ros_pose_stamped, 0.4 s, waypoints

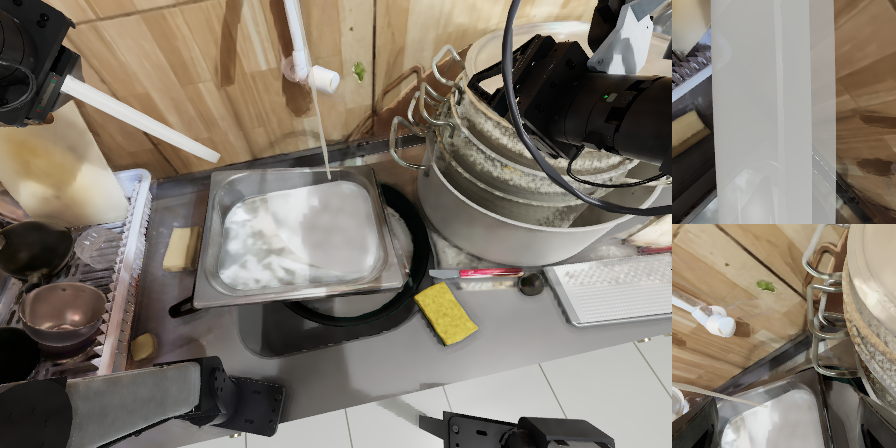R 354 -123 482, 76 48 -44, 11 -76 -64, 69. L 278 341 545, 57 38 -73, 81 -39 44, 12. Camera 34 -4 716, 50 15 -86, 15 -98 -9
right_pose: {position: {x: 0.3539, y: -0.1232, z: 0.4825}, orientation: {x: -0.844, y: 0.097, z: -0.411, w: 0.332}}
right_gripper: {position: 0.0693}
left_pose: {position: {x: 0.2782, y: 0.3413, z: 0.5447}, orientation: {x: 0.747, y: 0.553, z: 0.368, w: 0.019}}
left_gripper: {position: 0.0117}

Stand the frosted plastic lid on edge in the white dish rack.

right_pose: {position: {x: 0.3540, y: -0.1231, z: 0.4822}, orientation: {x: -0.843, y: 0.098, z: -0.409, w: 0.334}}
right_gripper: {position: 0.0704}
left_pose: {position: {x: 0.2674, y: 0.4282, z: 0.5420}, orientation: {x: 0.696, y: 0.593, z: 0.347, w: -0.208}}
left_gripper: {position: 0.0000}
